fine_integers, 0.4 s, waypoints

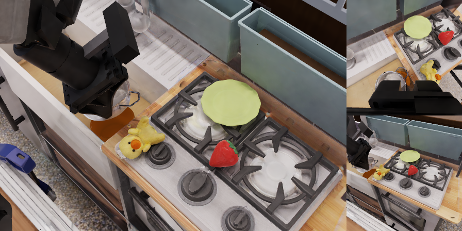R 260 79 14, 46 -33 -82, -51 -86 6, 5. Camera 56 -281 598, 40 39 -83, 70 -71 0
26026,7904,1369,27205,-7284,8163,491

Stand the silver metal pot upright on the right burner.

27704,7511,8015,27357,-8015,9120,0
